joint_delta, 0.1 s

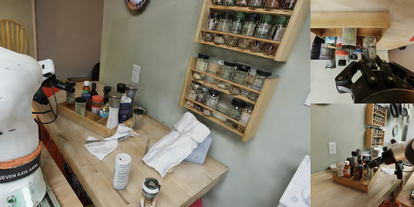R joints -27 -65 114 -137 135 188 -43, 301 410 146, 83 23 -50, -26 97 0, 40. Camera -74 -515 520, 69 62 -37, 71 -68 18

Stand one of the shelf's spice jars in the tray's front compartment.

R463513535530500546514460
